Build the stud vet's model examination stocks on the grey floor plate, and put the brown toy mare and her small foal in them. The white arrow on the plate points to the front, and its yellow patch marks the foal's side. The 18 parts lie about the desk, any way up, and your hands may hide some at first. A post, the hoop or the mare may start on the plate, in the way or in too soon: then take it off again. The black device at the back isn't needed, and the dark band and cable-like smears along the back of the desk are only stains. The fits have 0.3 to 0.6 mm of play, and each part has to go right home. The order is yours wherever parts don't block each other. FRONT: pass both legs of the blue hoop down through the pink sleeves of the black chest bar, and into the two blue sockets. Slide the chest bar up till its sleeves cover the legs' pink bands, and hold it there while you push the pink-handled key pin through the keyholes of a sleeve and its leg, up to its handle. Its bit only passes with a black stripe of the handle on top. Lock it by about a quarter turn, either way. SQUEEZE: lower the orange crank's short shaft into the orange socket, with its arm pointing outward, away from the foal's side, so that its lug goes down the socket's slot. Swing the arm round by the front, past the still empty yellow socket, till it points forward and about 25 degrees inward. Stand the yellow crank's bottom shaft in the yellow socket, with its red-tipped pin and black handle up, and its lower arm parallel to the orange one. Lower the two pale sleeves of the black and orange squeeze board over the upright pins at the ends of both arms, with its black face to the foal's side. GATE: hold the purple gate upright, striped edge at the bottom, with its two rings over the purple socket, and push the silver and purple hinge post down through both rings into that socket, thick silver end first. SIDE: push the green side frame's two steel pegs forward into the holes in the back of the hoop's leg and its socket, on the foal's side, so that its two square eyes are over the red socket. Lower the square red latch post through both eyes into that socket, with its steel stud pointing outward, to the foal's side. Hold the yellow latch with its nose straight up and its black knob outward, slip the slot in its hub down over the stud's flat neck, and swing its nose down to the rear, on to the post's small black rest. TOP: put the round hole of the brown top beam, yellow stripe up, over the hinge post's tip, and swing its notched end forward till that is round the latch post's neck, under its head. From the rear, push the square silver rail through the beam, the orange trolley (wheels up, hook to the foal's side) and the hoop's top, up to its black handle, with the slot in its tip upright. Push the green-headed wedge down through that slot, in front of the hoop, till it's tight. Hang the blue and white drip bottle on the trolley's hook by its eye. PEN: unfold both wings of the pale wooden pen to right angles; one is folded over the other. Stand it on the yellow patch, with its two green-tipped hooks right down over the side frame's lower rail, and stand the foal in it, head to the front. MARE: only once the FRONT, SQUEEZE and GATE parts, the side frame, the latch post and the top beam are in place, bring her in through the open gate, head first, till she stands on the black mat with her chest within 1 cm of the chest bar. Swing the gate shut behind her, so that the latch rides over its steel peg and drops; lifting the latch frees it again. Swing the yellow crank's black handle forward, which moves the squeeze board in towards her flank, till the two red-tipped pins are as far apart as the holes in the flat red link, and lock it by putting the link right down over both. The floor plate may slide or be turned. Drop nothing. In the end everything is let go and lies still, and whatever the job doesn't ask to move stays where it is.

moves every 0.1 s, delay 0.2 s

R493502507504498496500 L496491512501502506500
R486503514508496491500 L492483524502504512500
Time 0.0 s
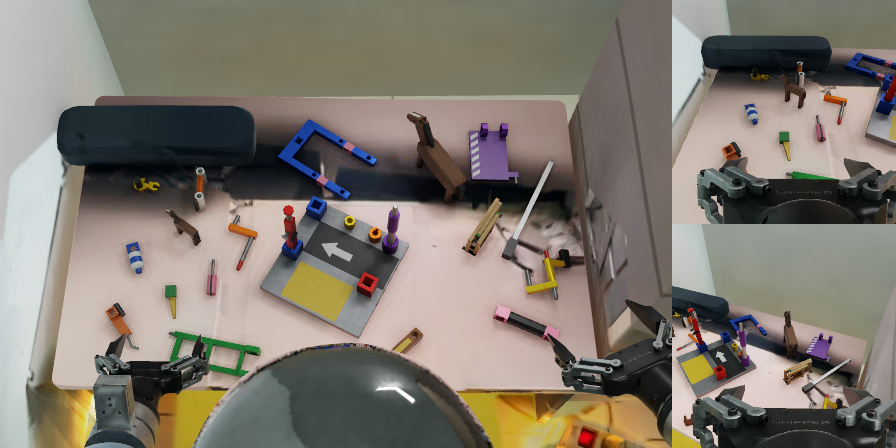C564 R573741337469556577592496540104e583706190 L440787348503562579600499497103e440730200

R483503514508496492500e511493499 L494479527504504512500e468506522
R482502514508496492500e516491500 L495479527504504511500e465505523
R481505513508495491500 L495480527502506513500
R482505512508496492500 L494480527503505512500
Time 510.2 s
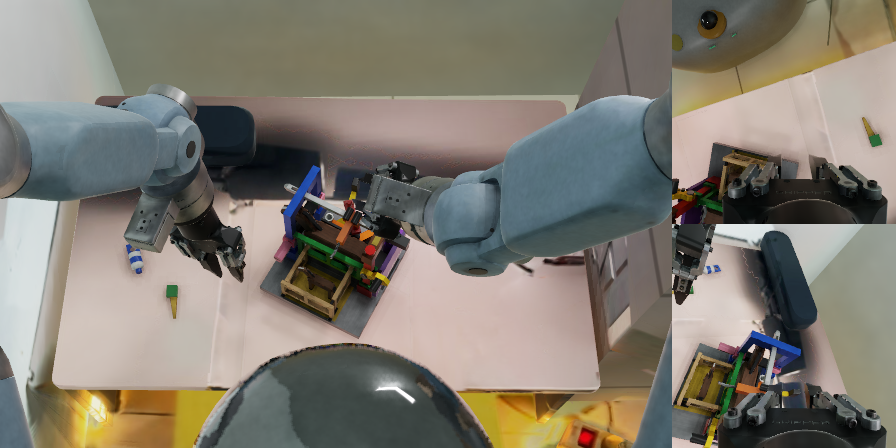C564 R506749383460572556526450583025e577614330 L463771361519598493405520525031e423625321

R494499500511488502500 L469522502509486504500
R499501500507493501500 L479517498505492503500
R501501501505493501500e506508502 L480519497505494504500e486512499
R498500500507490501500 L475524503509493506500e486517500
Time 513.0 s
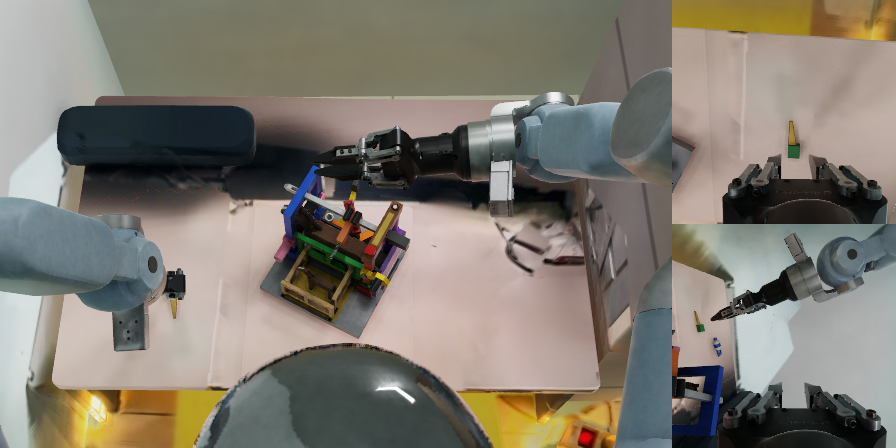C564 R493740386402520501481402511025e577648340 L438793364500596528400501495031e412638320

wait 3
L500508502
L500515504500501501500
L501515504
L502512505
L501510504
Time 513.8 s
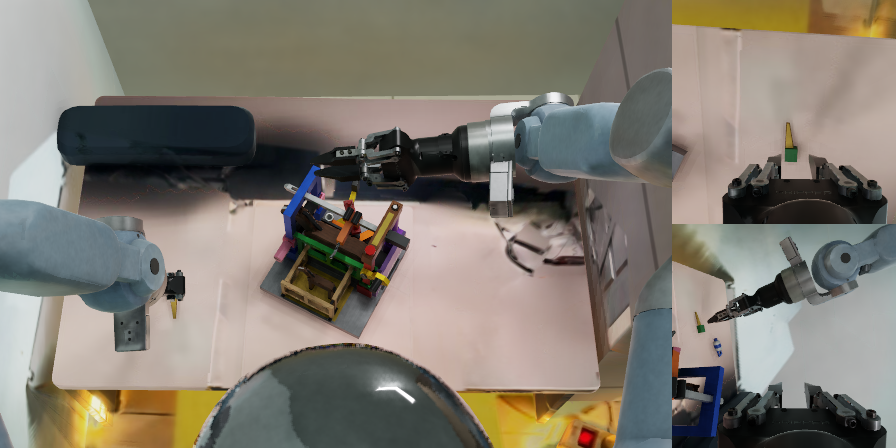C564 R493741386402520501480403511025e577648340 L438798365498596528400500496031e413642321

L502509503
L502508503
L502507503e497509500
L502507502e496509499
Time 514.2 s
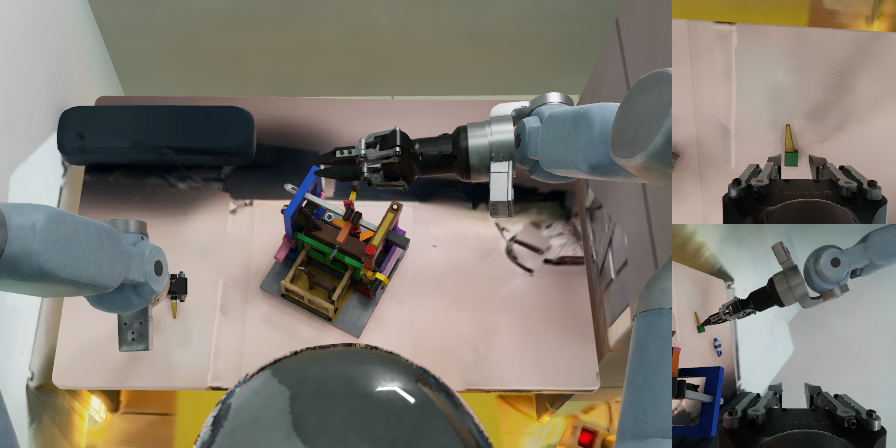C564 R493741386402520501480403511025e577648340 L438802366498596528400500496031e413645322

L501506502
L501504501
L500502501
L501501501500500499468
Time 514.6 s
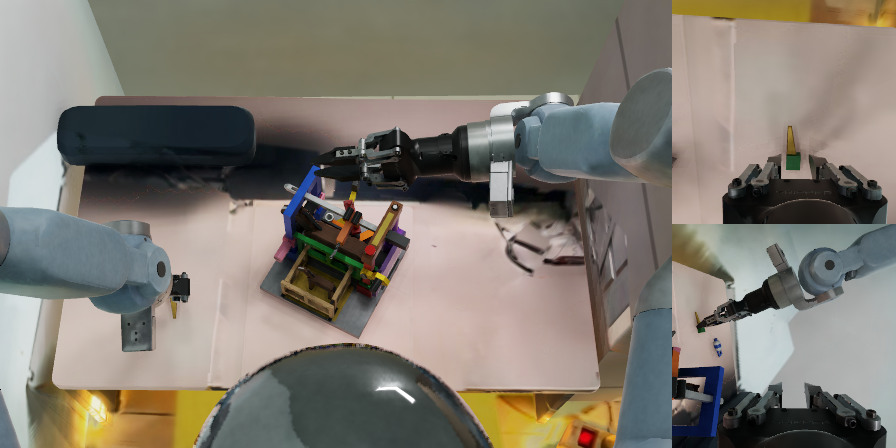C564 R493741386402520501480403510025e577648340 L438804367498596528400500496031e413648322

L502501501500500499468
L501500501500500500479
L501500500500501500486
L501500500500501500486
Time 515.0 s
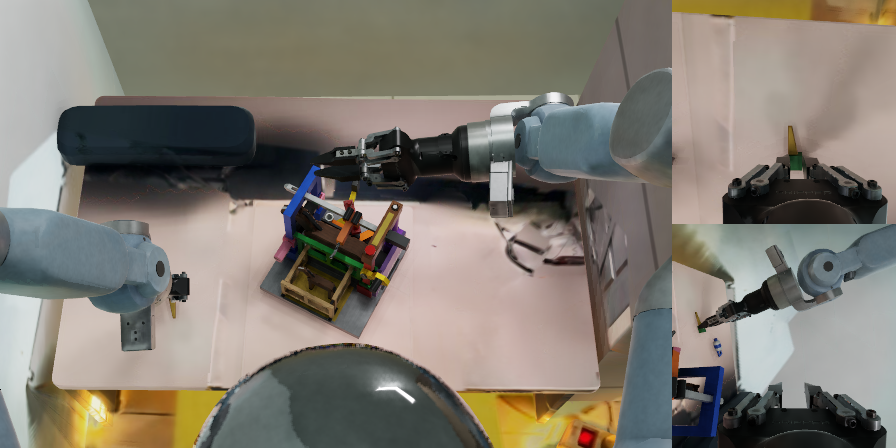C564 R493741386402520501480403510025e577648340 L438804367499596528400500496015e413648322

L501500500500500500486
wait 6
L500485500
L501470500
L508464504499507499490
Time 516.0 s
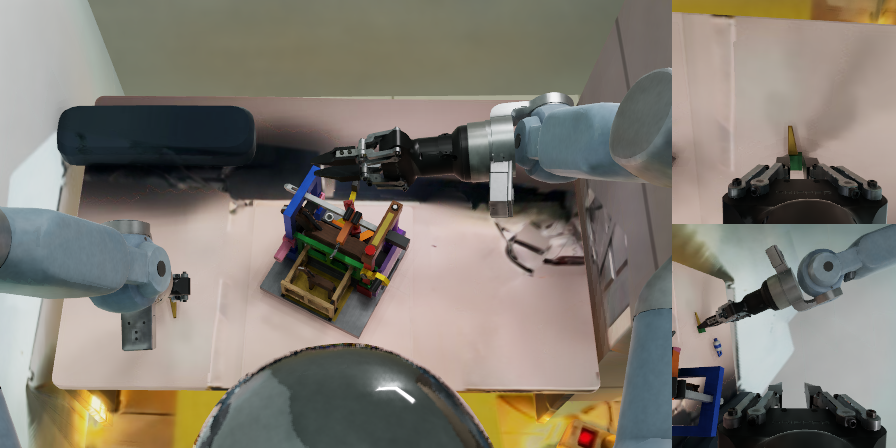C564 R493741386402520501480403511025e577648340 L438803367499596528400500496015e413645322

L516467505499514498490
L520469509500517498490
L523470508499519498490
L524470509499520498490
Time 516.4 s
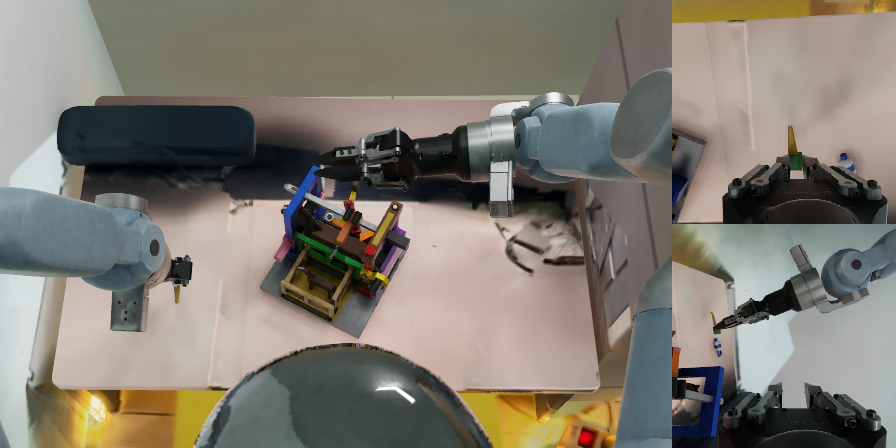C564 R493741386402520501480403511025e577648340 L444789369506596527401503513015e413635320

L523470511499519498490
L522470512500519498490e501484495
L522469513500519497490e499486494
L524469513499518496490
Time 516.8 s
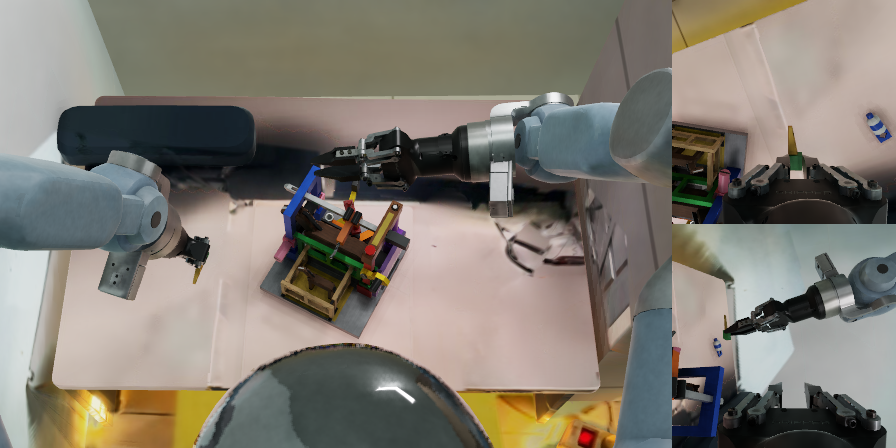C564 R493741386402520501480403511025e577648340 L454778373516596521409506541015e416627319

L524468514500518498490
L525468514501519498490
L525468513500519497490e504493498
L523469514500519497490e502497499
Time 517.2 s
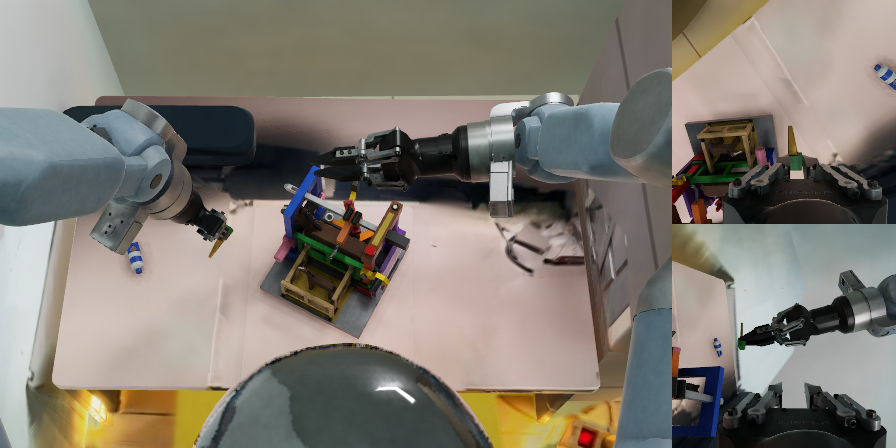C564 R493741386402520501480403511025e577648340 L466764377526596512427511568015e419622318

L525469515500518497490
L525469514500518498490
L525468514500519498490
L524468515500519497490e509503504
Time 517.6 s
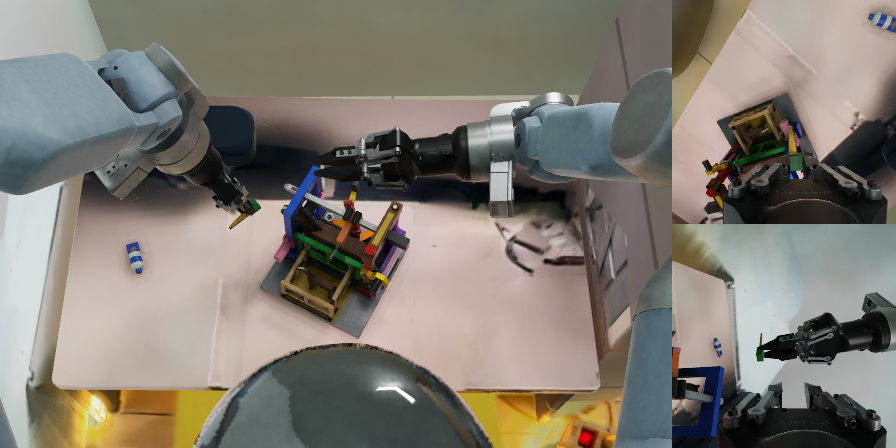C564 R493741386402520501480403511025e577648340 L475754380532595504446515583015e422620319

L524469515500519497490e508507505
L515482511500510497490
L505494507
hold
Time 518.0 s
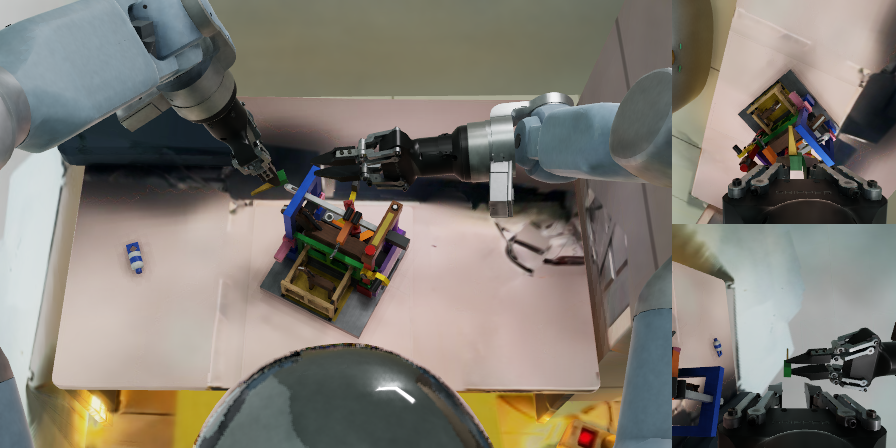C564 R493741386402520501480403511025e577648340 L484743385535593495468517593015e427621320

hold
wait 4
R493502501
R487503501501500500500
R488502501
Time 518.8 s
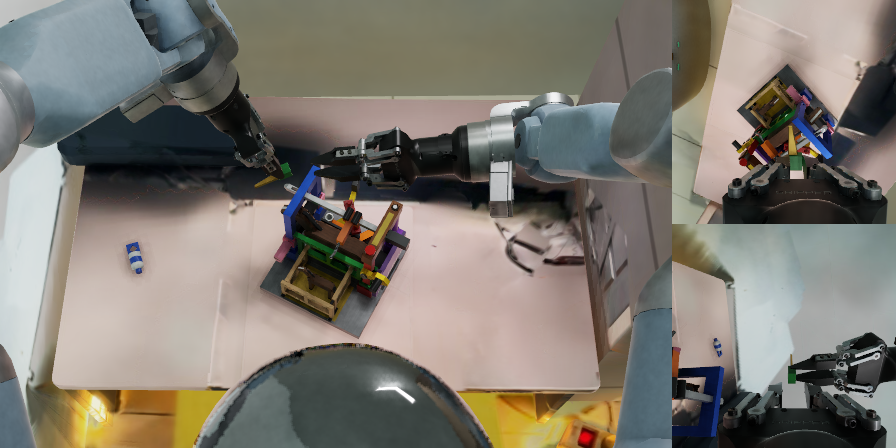C564 R491741386402520501480403510025e576649340 L483743385535593495468517593015e427621321

R491501502
R492501502e503505499
R492500502e505505499
R497499502
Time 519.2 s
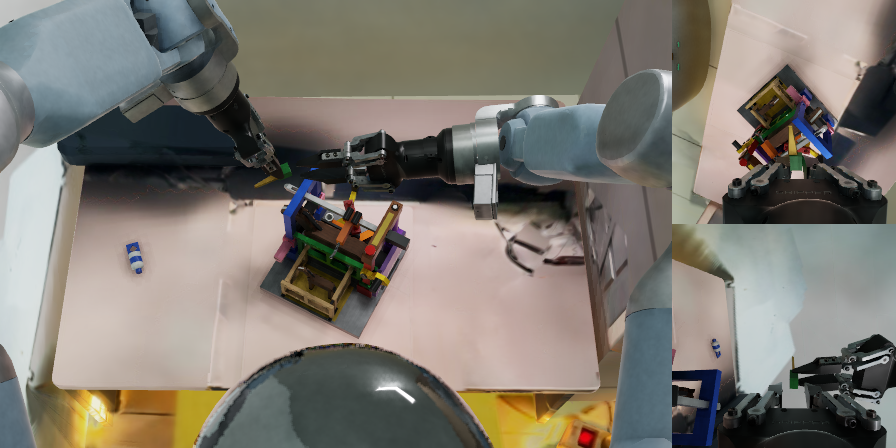C564 R487742385402520500480403510025e575649341 L483743385535593495468517593015e427621321

R498500502
R497501502
R495501502
R494501501
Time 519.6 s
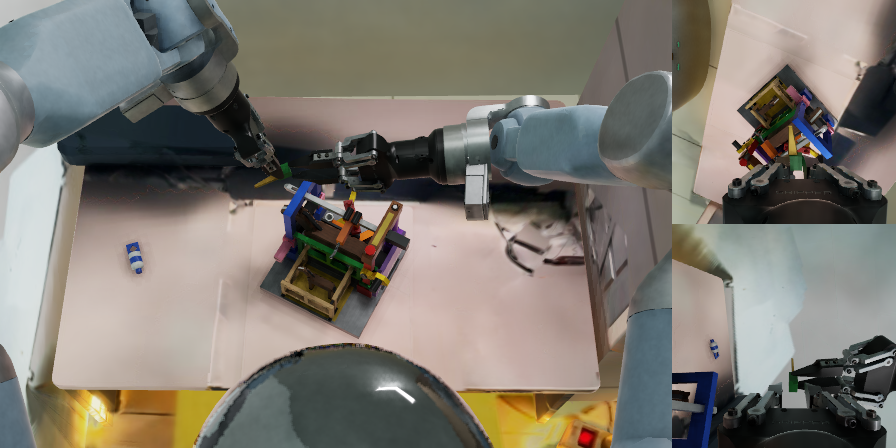C564 R486742386402520501480402510025e575650341 L483743385535593495468517593015e427621321

R496500502
R498500502
hold
R500499501500500500475
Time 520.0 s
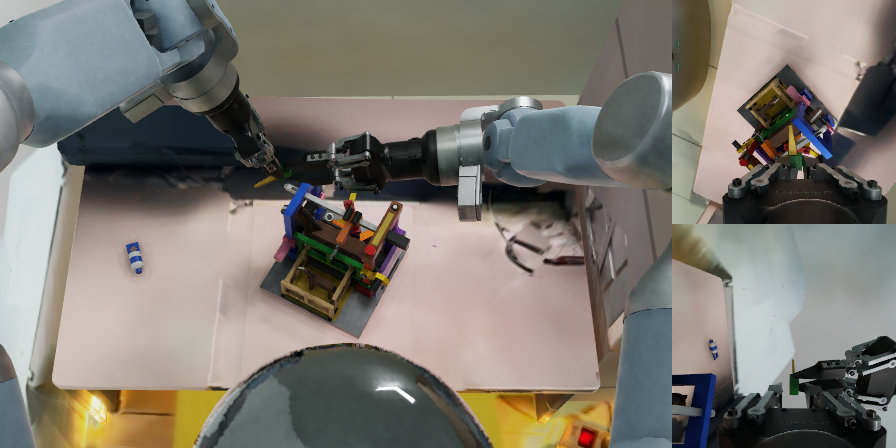C564 R484743386402520501480402510025e574651341 L483743385535593495468517593015e427621321

R500499501500500500475
R500499501500500500485
R501500501500500500492
R501500501500500500492
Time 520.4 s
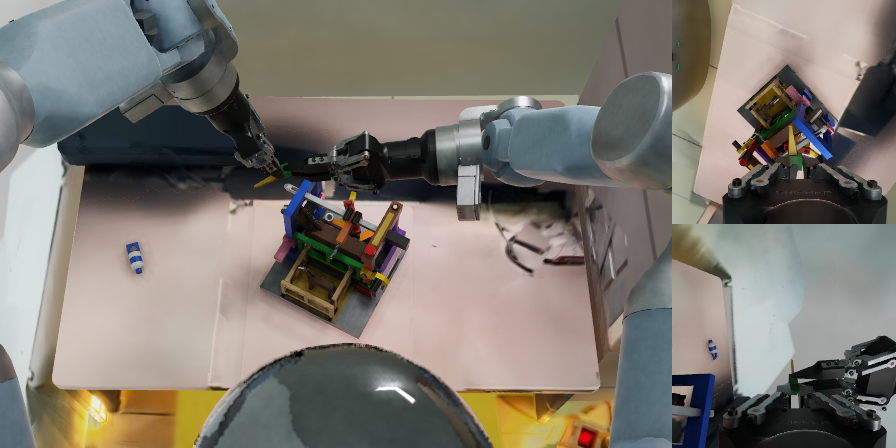C564 R484743385402520501480402510009e574651341 L483743385535593495468517593015e427621321

R501500501500500500492
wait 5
L500500500500500500514
L500500500500500500512
L495486501500500501510
L490472501e484490491
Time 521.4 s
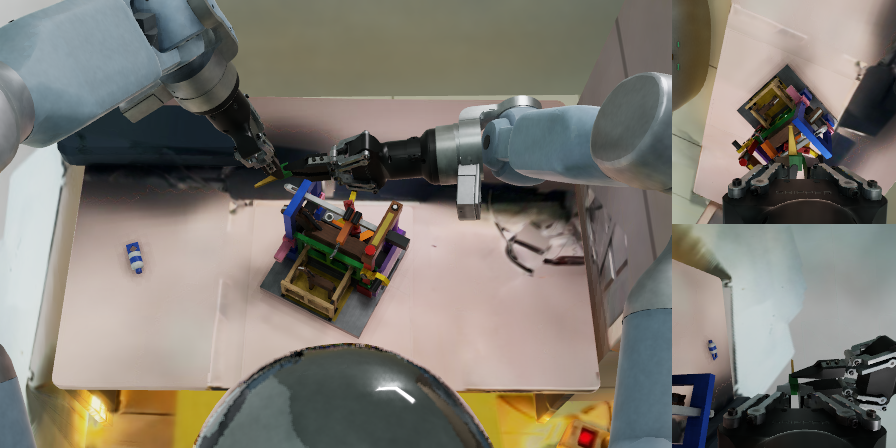C564 R484743386402520501480402510009e574651341 L483743385536593495468517593023e426620320

L481481503500492502508e478492490
L480498501499484501508
R500502501505497495492 L478511495497482503505
R500504502510493490492 L475514496496482504500
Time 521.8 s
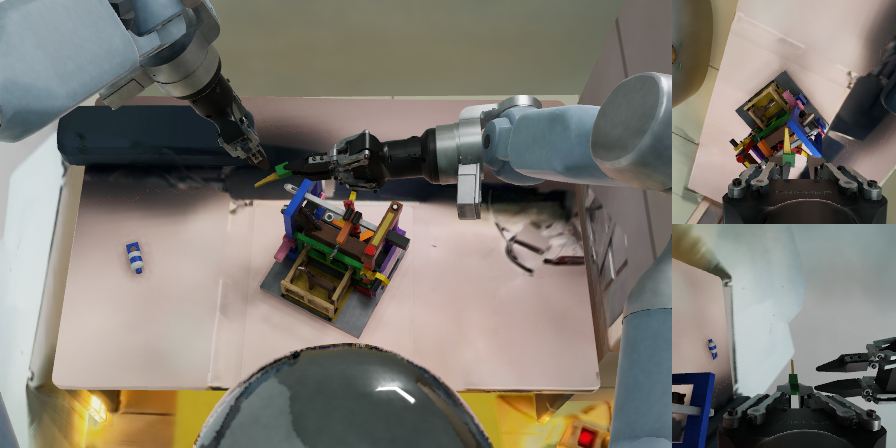C564 R484743386402520501480402510009e574650341 L476737386534594498457517589032e421619317

R498502504512491488492 L475515496497482504500
R499502506512492488492 L475516497497482504500e501494497
R500503505512492488492 L475517494496482504500e507492499
R499503504512492488492 L473515497497482506500
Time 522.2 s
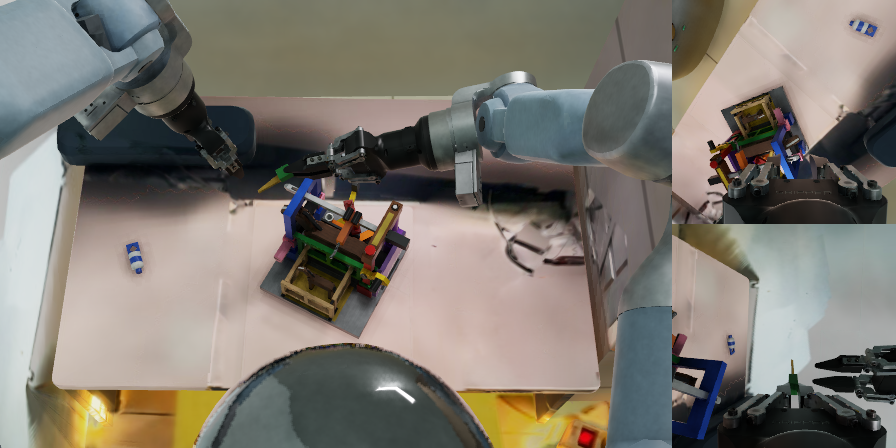C564 R484745387406535495466406492009e570645341 L466743385529596502434519572032e416618315

R499503504511492488492e494483499 L473515497497482505500
R499503503511491488492e495484498 L475514497497482504500
R497501504511492489492 L474513496496482505500e512493501
R496501504512492488492 L474510495496482505500e517490501
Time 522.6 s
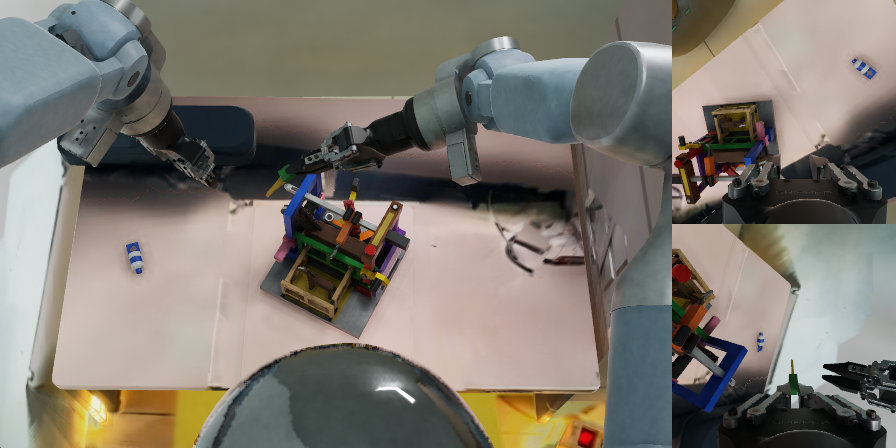C564 R485748388415552491452417471009e566638341 L456749384522597505415516551032e417617315

R498502502512491488492 L472505498498482506500
R500503502511491488492e496486497 L472502498498482505500
R500504503511492488492e499488497 L474501497497482504500
R496500503511492490492 L473500498497481504500e509494500
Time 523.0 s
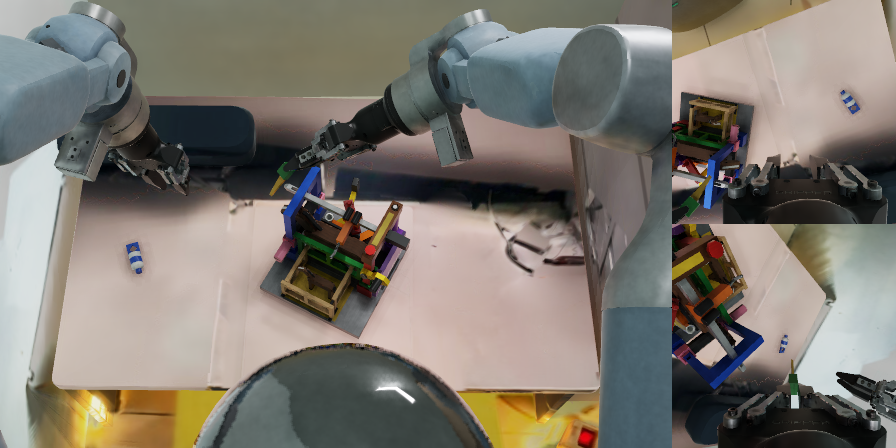C564 R485750390428569492443435449009e560630339 L444751383514599506403512522032e421614315

R496501502511491489492 L473500498497482505500e510494500
R497502502511491488492e494488496 L472499500497482506500
R499503503511492487492e499490496 L473500500497481505500
R495500502511492489492 L473500500498482505500
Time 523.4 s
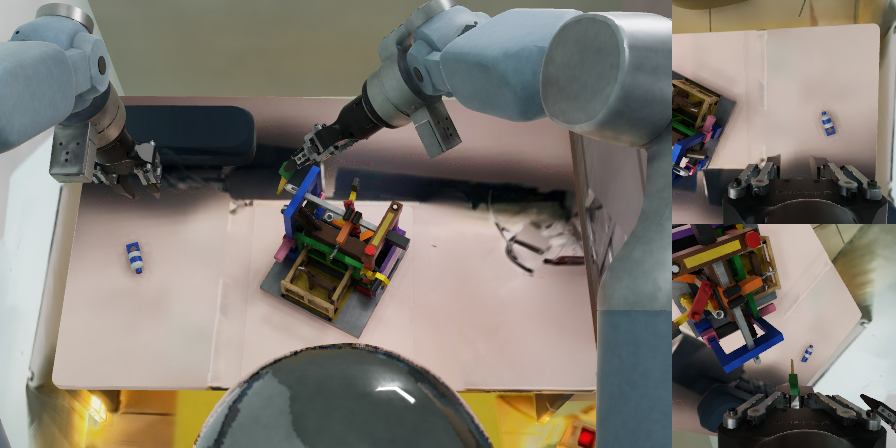C564 R485752391440580496441453434009e558626338 L435752381508600504400508497032e422613315

R496501501511491489492 L474512499498484505500e493510504
R497502501510491489492e495493497 L476523500498484504500e488521507
R500502501506495493491e509501500 L489520498498490501500
R495500500505497496491 L497523500
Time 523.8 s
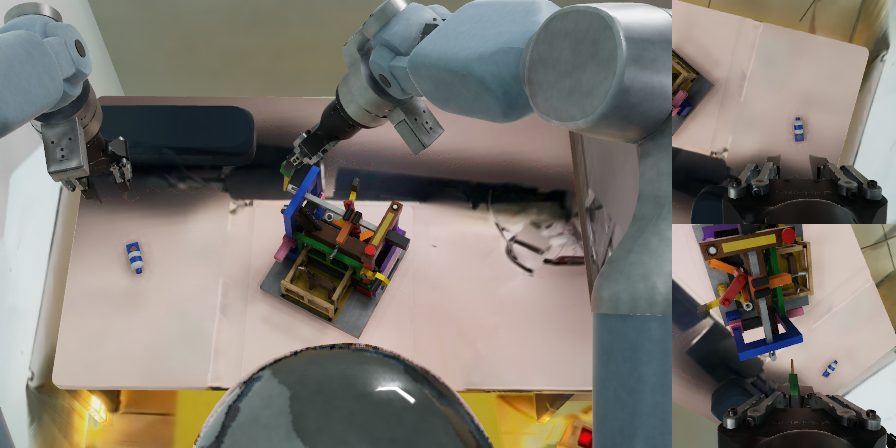C564 R486753393455589504444475421009e555622337 L424756380501600501404501471032e423615316

R498503500506496494491 L500530502
R496501499507494493491e502500500 L500538498499499500500e488531509
R498500500505496495491e512506501 L501525499e485523504
R496500499504497496491 L502525500
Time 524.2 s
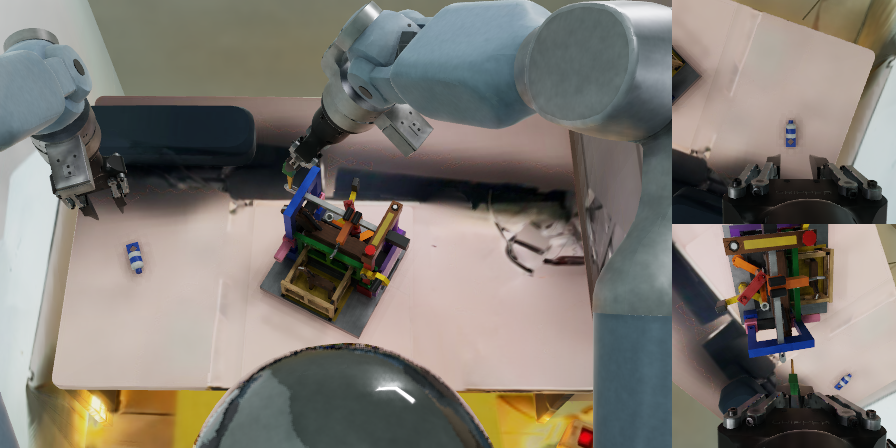C564 R485754394462592511447488416009e555621337 L423768380500600500405500469032e420625319

R498503500505495494491 L503530502
R497502500506494493491e499502501 L502536498
R499501501505496495491e507506502 L502525500
R496500498 L502520501e494520502
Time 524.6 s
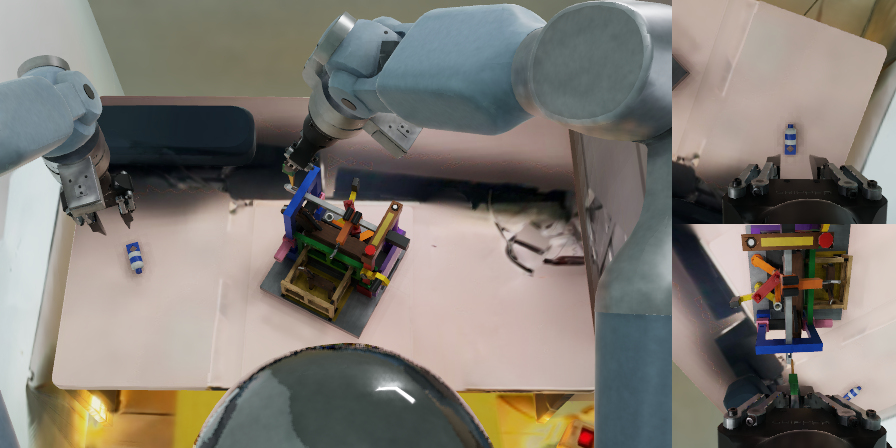C564 R485755395469594516452499412009e556622337 L423779380500600500405500468033e417633321

R497500498 L502518502e492519501
L502519499
Re511508502 L501515500
Re513509502 L501512501
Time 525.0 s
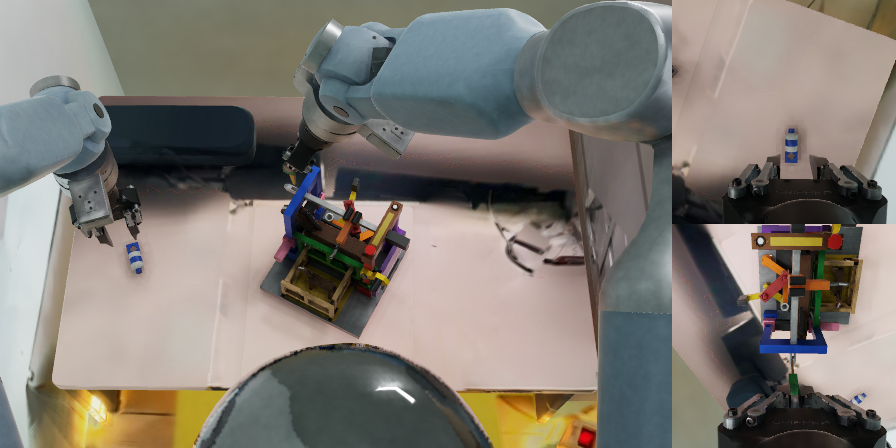C564 R485755394470594517453501412009e559624337 L423787380500600500405500468032e416641323

R498499499 L503509502
R498499499 L503507501
L502507501e495508499
L502507501e494509499
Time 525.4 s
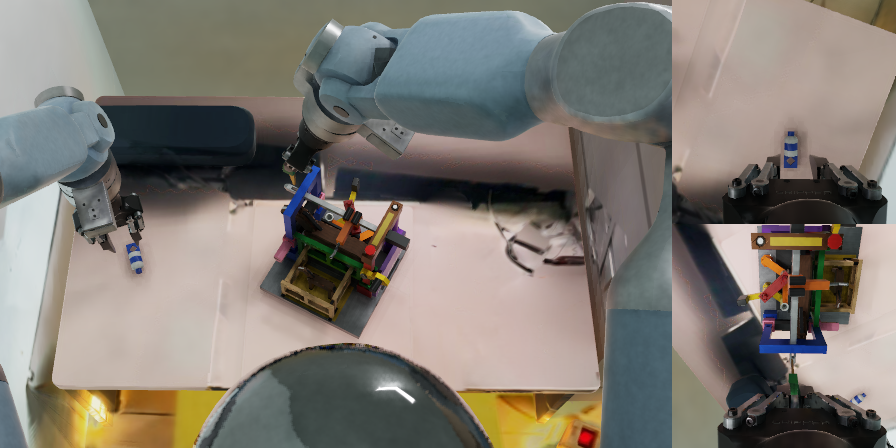C564 R485755394469594516453500412009e561625338 L423790380500600500405500468032e416645323

Re506505501 L502507500
Re506505501 L501506501
R498500499 L500503501
L501501501
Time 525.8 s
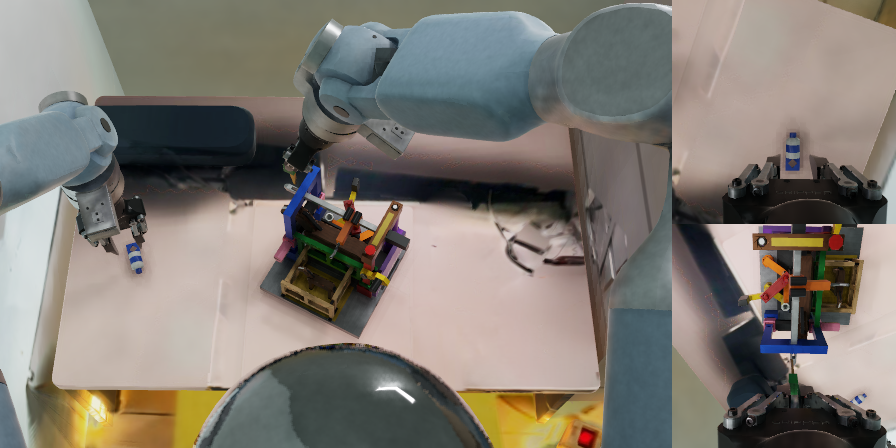C564 R485755394470594517453500412009e562626338 L423793380500600500405500468032e415647323

L502500500
L502500500
L502500500
L502500500
L502500500
L502500500
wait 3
R500502500
R500505500
R500506500501501499491
